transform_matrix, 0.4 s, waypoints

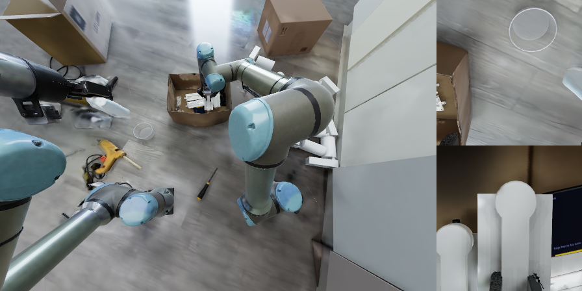R 613 5 78, 0 0 -100, 3 100 0, 20. L 372 367 423, 46 1 -89, -2 100 1, 88. Camera 76 6 771, 29 -6 -96, -7 -100 4
right matrix: -1.000 0.030 -0.001 0.613 0.030 1.000 0.001 0.005 0.001 0.001 -1.000 0.078; gripper: 0.020
left matrix: -0.885 -0.016 0.465 0.372 -0.010 1.000 0.014 0.367 -0.465 0.008 -0.885 0.423; gripper: 0.088

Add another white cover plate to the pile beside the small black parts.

right matrix: -1.000 0.030 -0.003 0.644 0.030 1.000 0.000 -0.046 0.003 -0.001 -1.000 0.078; gripper: 0.000
